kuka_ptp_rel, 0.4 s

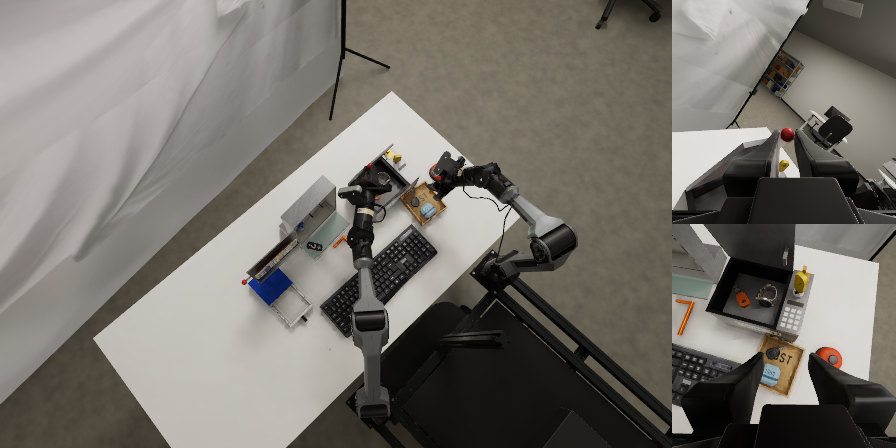R joints -24 84 -57 21 42 -40, 352 -332 182, 51 12 -85, 23 -97 0, 52. L joints -40 134 -110 34 -23 -68, 503 -171 261, 62 -79 -1, -62 -50 60, 17. Camera 189 252 1434, 21 -19 -96, -68 -73 -1

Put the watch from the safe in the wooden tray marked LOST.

R: PTP_REL {A1 6.34, A2 2.30, A3 -8.31, A4 -15.53, A5 5.16, A6 23.09}
R: GRIP(57.3)
L: GRIP(15.0)
